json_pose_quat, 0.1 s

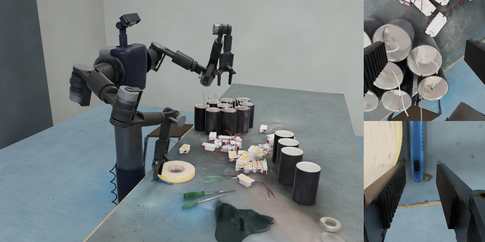R 307 -269 44, -19 3 -98, -13 -99 0, 31. L 468 392 356, -4 -2 -100, -66 -75 4, 74. Camera 958 -1669 885, -33 88 -34, 94 35 0
{"right": {"position": [0.307, -0.269, 0.044], "rotation": [0.008, -0.993, 0.066, 0.096], "gripper": 0.031}, "left": {"position": [0.468, 0.392, 0.356], "rotation": [0.015, 0.935, -0.353, -0.013], "gripper": 0.074}}

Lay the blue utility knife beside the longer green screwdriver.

{"right": {"position": [0.297, -0.268, 0.038], "rotation": [0.009, -0.994, 0.061, 0.093], "gripper": 0.030}}
